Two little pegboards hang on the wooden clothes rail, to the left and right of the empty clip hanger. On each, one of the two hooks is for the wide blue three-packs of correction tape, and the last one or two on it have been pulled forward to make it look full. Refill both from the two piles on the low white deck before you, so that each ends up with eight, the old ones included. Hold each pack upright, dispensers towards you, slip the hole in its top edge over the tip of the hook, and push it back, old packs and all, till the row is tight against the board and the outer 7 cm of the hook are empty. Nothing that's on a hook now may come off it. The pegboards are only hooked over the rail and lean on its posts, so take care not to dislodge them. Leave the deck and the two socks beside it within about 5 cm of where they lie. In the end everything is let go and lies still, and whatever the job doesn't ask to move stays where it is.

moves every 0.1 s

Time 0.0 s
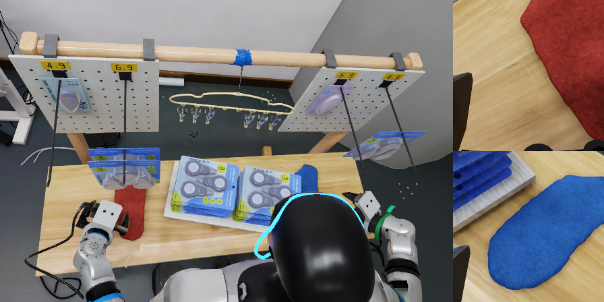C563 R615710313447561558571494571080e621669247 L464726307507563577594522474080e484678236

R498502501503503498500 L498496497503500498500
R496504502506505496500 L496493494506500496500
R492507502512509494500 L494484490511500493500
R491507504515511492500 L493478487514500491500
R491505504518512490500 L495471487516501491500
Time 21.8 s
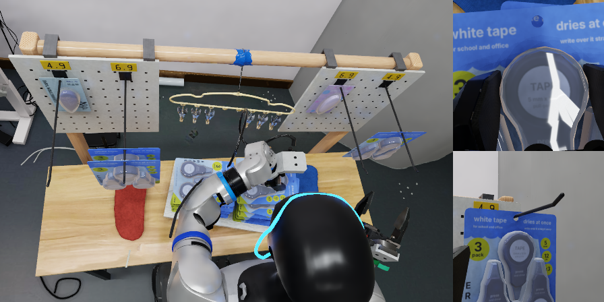C563 R620658301531442576593500462080e592679225 L575700324562578499501498400047e517668295

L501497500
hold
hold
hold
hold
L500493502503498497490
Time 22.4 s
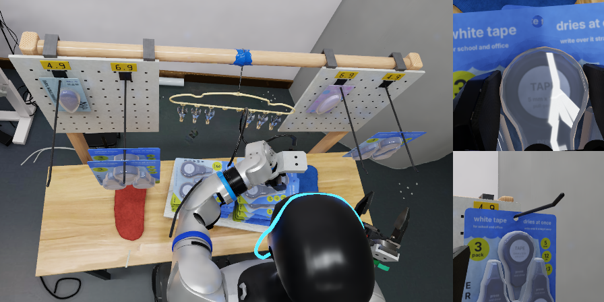C563 R620658301531442576593500462080e592679225 L575699324563578499500498400047e517668295

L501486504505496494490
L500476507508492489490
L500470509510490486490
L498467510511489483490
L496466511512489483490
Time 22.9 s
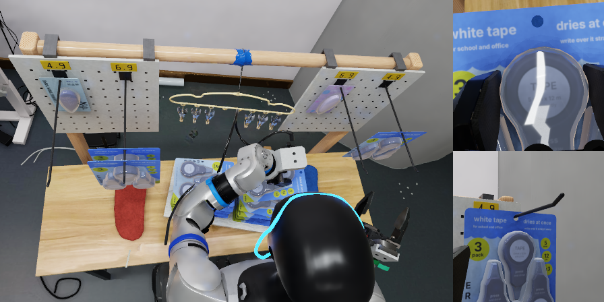C563 R620658301531442576593500462080e592679225 L575689326576564514512508401047e513672292

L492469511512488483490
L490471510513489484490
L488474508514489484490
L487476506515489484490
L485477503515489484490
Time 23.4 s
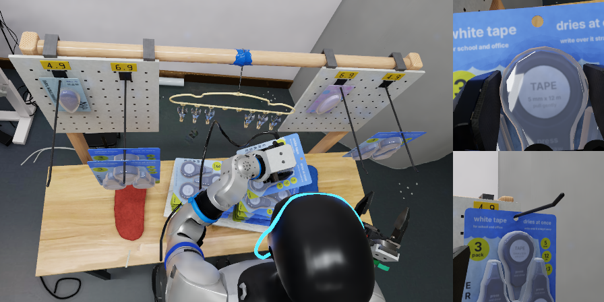C563 R620658301531442576593500462080e592679225 L571678328584540536531520407047e510680284

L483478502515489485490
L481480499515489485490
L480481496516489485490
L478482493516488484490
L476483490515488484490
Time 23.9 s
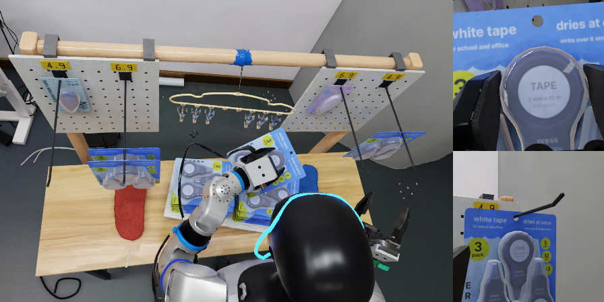C563 R620658301531442576593500462080e592679225 L562672327582512557552528419047e507689269

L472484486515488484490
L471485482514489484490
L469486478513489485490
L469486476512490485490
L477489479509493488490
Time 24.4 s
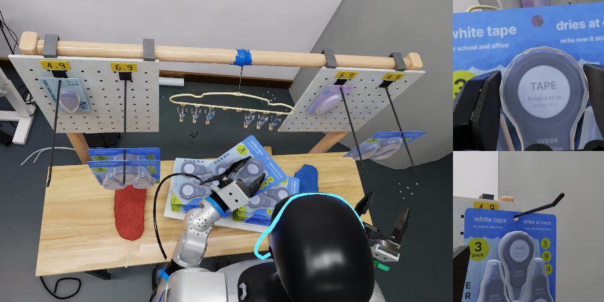C563 R620658301531442576593500462080e592679225 L547669320569486571572528436047e505691246

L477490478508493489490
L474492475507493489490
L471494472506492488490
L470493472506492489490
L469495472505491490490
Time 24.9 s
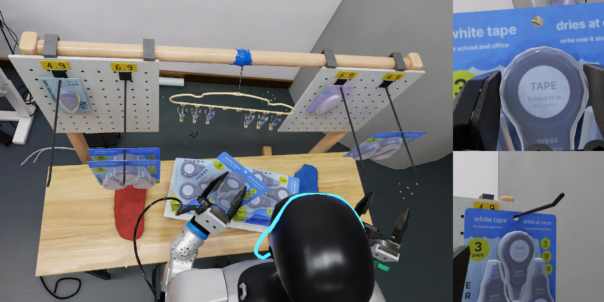C563 R620658301531442576593500462080e592679225 L535667310556471577583524449047e505685229

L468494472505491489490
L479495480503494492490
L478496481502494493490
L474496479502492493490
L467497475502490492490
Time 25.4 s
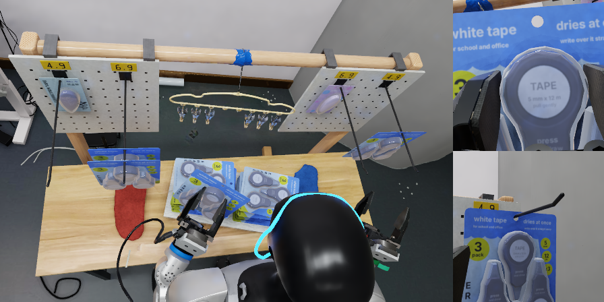C563 R620658301531442576593500462080e592679225 L523665301543461581590519461047e506678219

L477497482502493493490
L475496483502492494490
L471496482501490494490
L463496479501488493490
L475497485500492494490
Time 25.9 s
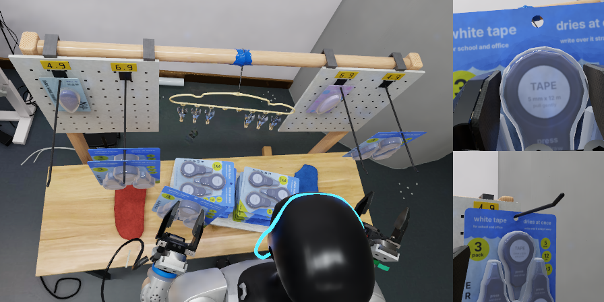C563 R620658301531442576593500462080e592679225 L510662293529454584596514475047e507673214

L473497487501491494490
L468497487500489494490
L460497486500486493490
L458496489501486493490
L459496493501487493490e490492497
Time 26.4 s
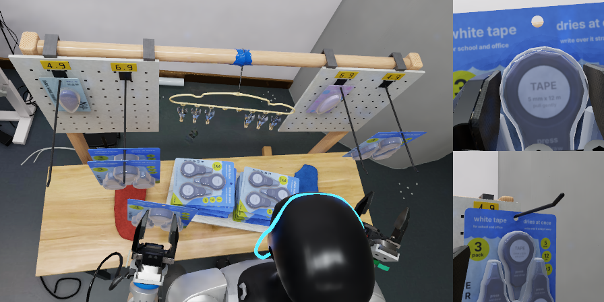C563 R620658301531442576593500462080e592679225 L496660289511448585599506491047e506670212

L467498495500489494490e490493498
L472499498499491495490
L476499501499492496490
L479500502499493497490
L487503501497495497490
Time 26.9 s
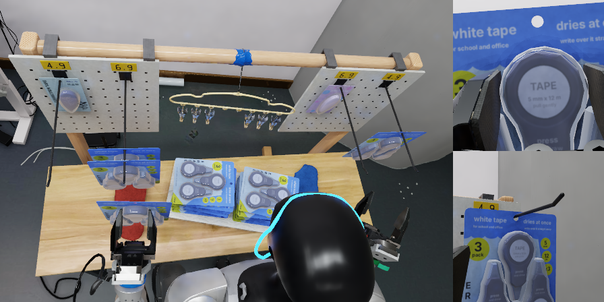C563 R620658301531442576593500462080e592679225 L486657289499444583600501502047e502670213

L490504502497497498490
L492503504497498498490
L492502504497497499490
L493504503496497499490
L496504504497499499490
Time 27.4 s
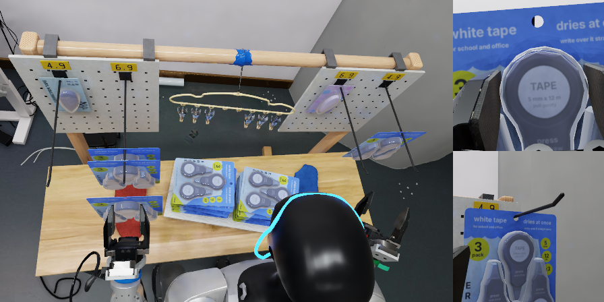C563 R620658301531442576593500462080e592679225 L482657291494444583600499507047e501672214

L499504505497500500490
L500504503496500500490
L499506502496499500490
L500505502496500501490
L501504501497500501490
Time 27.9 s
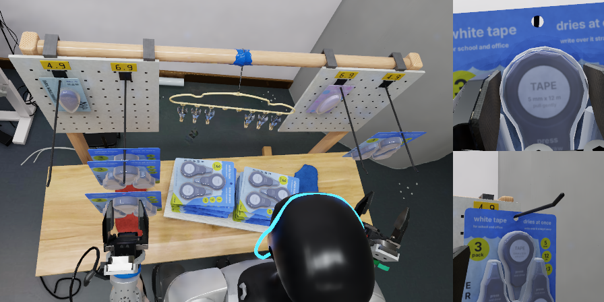C563 R620658301531442576593500462080e592679225 L481656293493443582600498507047e500673216

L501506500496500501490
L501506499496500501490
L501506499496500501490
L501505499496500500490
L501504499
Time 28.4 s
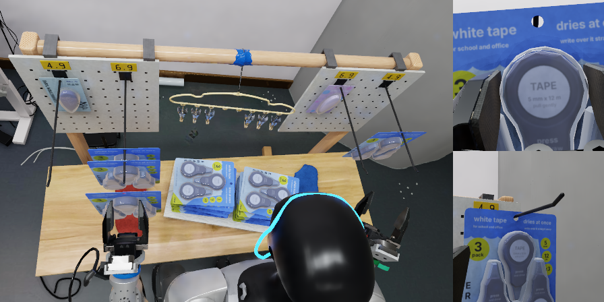C563 R620658301531442576593500462080e592679225 L481657293493446584600498507047e500672215

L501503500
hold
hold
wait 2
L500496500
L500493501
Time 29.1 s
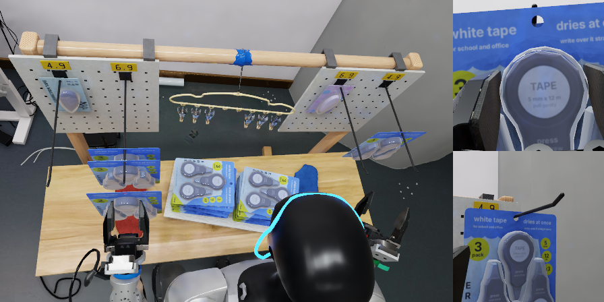C563 R620658301531442576593500462080e592679225 L481657293493447584600498506047e500672215

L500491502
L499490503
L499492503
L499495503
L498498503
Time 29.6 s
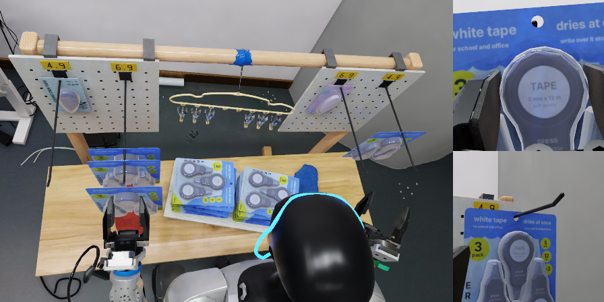C563 R620658301531442576593500462080e592679225 L481654294493447584600498506047e498671215

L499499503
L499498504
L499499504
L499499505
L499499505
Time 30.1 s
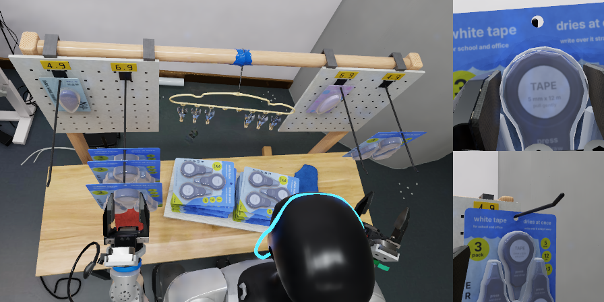C563 R620658301531442576593500462080e592679225 L481654296494447584600498506047e497672216

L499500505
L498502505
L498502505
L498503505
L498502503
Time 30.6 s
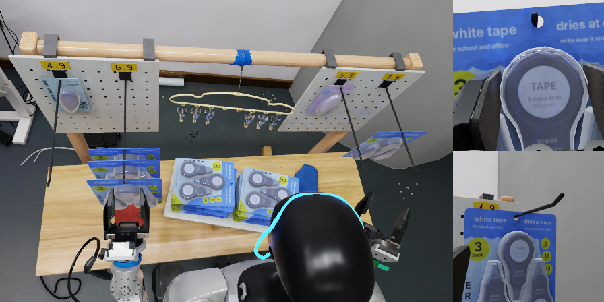C563 R620658301531442576593500462080e592679225 L481655298494446584600498506047e497673217

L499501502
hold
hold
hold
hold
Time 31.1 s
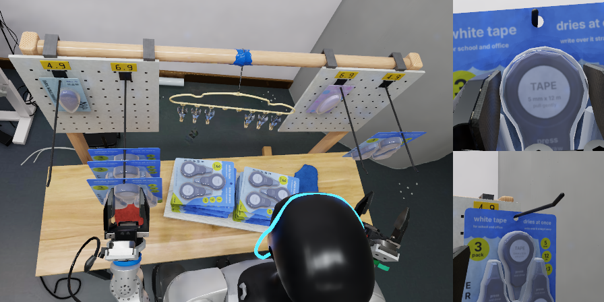C563 R620658301531442576593500462080e592679225 L481655298494447584600498506047e497674218

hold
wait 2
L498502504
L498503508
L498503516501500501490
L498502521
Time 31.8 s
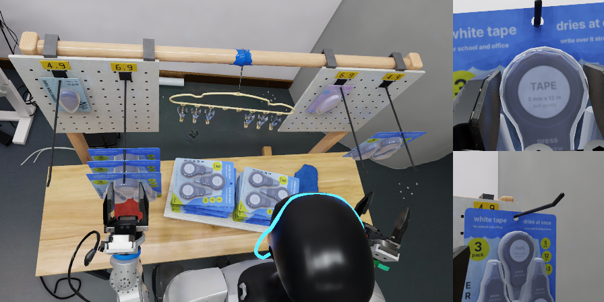C563 R620658301531442576593500462080e592679225 L480655302494445583600498506047e495676222

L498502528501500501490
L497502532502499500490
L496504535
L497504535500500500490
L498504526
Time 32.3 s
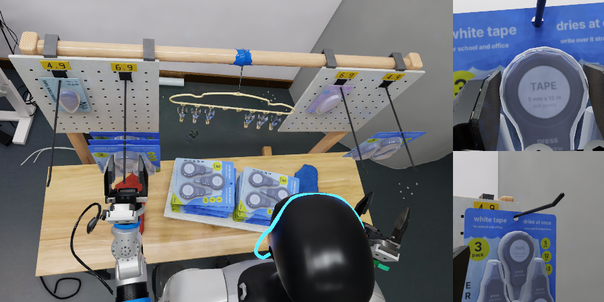C563 R620658301531442576593500462080e592679225 L479655316494442582600499507047e492683234

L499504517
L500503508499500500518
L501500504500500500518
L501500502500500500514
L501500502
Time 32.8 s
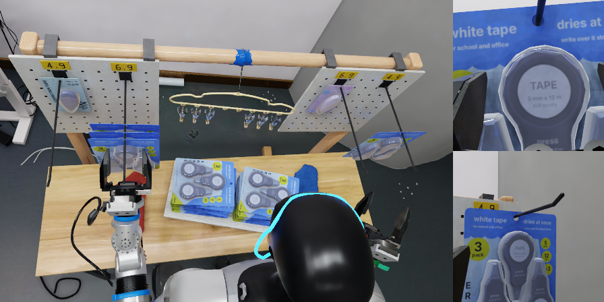C563 R620658301531442576593500462080e592679225 L478656318493443582600499508063e491684237

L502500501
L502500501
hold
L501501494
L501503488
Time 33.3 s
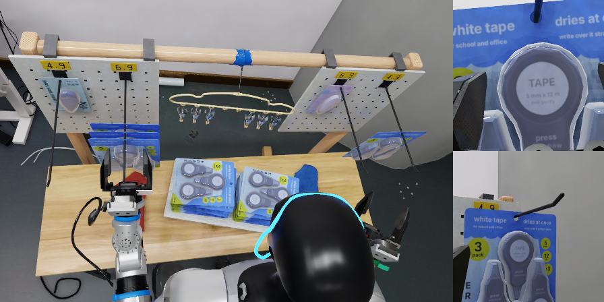C563 R620658301531442576593500462080e592679225 L478657318493444583600499508064e491684237

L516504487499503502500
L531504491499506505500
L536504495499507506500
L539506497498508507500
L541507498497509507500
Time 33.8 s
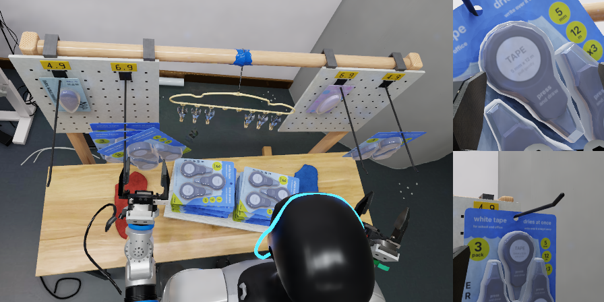C563 R620658301531442576593500462080e592679225 L490659316503446584600505500064e494684233

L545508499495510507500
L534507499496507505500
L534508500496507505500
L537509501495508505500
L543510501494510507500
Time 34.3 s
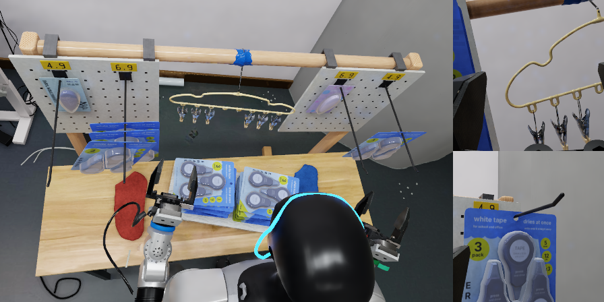C563 R620658301531442576593500462080e592679225 L504663316517453587598514488064e496684232

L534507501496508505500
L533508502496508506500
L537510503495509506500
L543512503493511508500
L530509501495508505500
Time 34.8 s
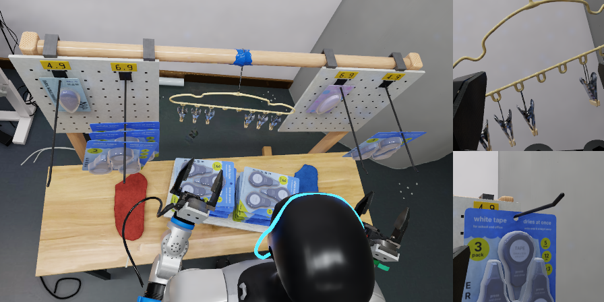C563 R620658301531442576593500462080e592679225 L520667318533463587594522474064e497685234

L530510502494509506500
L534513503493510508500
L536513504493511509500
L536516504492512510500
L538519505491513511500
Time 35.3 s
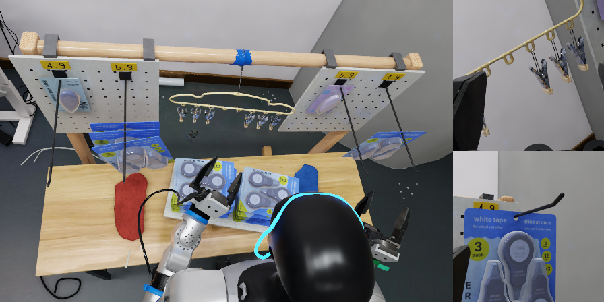C563 R620658301531442576593500462080e592679225 L534673321550478584585531457064e497687240

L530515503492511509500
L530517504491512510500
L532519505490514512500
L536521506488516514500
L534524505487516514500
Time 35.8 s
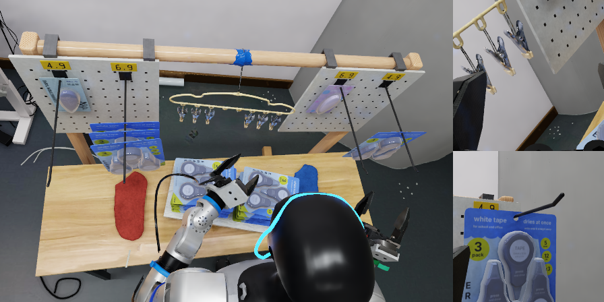C563 R620658301531442576593500462080e592679225 L546679325566497575570537439064e496689250

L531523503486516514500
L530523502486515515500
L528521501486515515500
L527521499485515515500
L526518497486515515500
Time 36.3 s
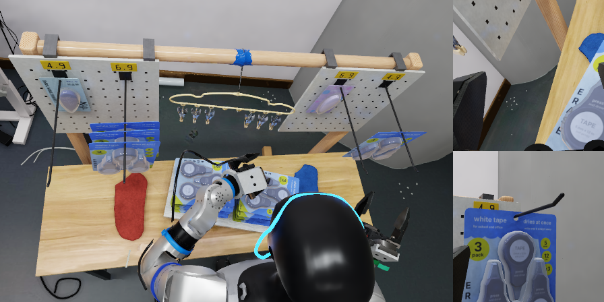C563 R620658301531442576593500462080e592679225 L559688328579529555543538418064e498687269

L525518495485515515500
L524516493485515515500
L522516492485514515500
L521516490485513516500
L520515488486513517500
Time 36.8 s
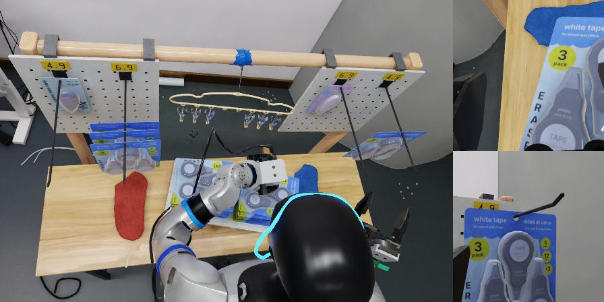C563 R620658301531442576593500462080e592679225 L569694326577556530517527405064e504679284

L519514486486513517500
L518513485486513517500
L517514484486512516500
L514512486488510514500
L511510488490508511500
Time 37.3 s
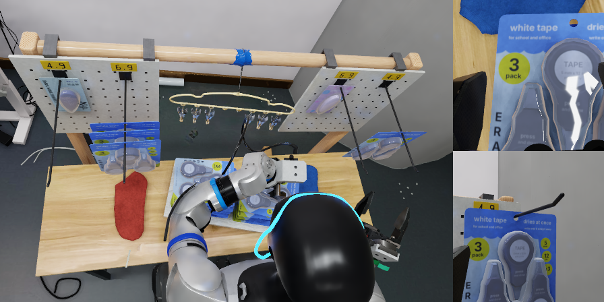C563 R620658301531442576593500462080e592679225 L576699321565576505496511401064e513671294

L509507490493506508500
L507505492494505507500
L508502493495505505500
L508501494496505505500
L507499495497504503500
